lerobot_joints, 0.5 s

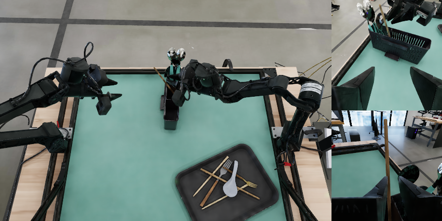R joints -26 104 56 29 2 -4, 228 6 176, 43 84 -32, 90 -43 9, 16. L joints 40 53 41 -26 14 10, 156 206 221, 30 -75 -58, -93 -38 1, 50. Camera -298 21 1016, 42 0 -91, 0 -100 -1
{"right_j1.pos": -25.8, "right_j2.pos": 103.6, "right_j3.pos": 56.5, "right_j4.pos": 29.0, "right_j5.pos": 1.6, "right_j6.pos": -4.3, "right_grip.pos": 20, "left_j1.pos": 39.8, "left_j2.pos": 52.9, "left_j3.pos": 41.4, "left_j4.pos": -25.9, "left_j5.pos": 14.1, "left_j6.pos": 9.8, "left_grip.pos": 62}

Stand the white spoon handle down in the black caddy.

{"right_j1.pos": -25.6, "right_j2.pos": 96.7, "right_j3.pos": 54.5, "right_j4.pos": 23.9, "right_j5.pos": 1.6, "right_j6.pos": -4.3, "right_grip.pos": 98, "left_j1.pos": 39.8, "left_j2.pos": 52.9, "left_j3.pos": 41.4, "left_j4.pos": -25.9, "left_j5.pos": 14.1, "left_j6.pos": 9.8, "left_grip.pos": 63}
